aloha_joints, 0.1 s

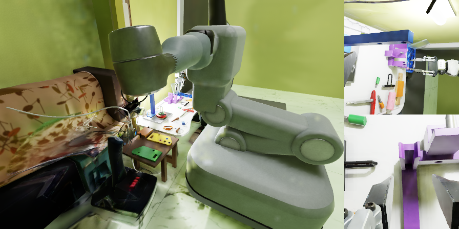R joints -121 -23 47 83 47 19 -54, 389 -387 95, 1 50 -87, 100 -1 0, 38. L joints 151 -4 -109 -142 -159 10 -20, 366 77 333, 52 -72 -46, 8 -50 86, 101. Camera -223 800 567, 44 -77 -46, -87 -49 -1
[2.634, -0.065, -1.906, -2.480, -2.772, 0.170, -0.345, 1.00, -2.105, -0.402, 0.816, 1.446, 0.815, 0.340, -0.943, 0.37]

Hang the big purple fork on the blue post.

[2.641, -0.038, -1.898, -2.479, -2.790, 0.144, -0.346, 1.00, -2.105, -0.402, 0.816, 1.446, 0.815, 0.340, -0.943, 0.37]
